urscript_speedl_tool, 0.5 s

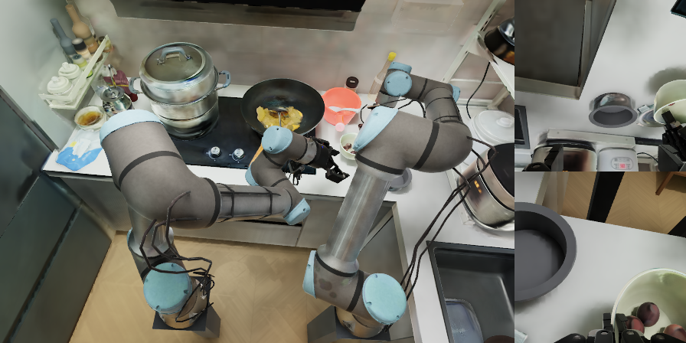R 449 943 738, -21 86 -46, -98 -21 5, 5. L 288 810 555, 77 62 16, -20 0 98, 87. Camera 1031, 1 84 55, 100 -1 0

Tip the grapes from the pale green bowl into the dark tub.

speedl(in_tool([0.004, -0.008, -0.004, 0.02, -0.02, 0.00]), a=5) # right
rq_move(255) # right
speedl(in_tool([0.000, 0.000, 0.000, 0.00, 0.00, 0.00]), a=5) # left
rq_move(1) # left
